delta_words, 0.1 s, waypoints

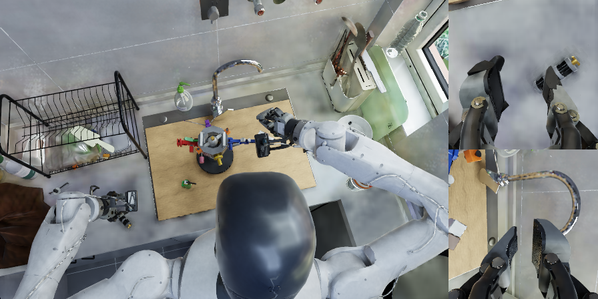R 106 911 418, -67 51 54, -15 -81 57, 15. L -377 1139 174, 32 93 20, 8 19 -98, 37. Camera 1243, -1 95 32, 100 1 0

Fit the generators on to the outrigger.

R left 1 tipaway 0 open 1 L left 22 up 12 near 15 cw 21 tipleft 12 open 1
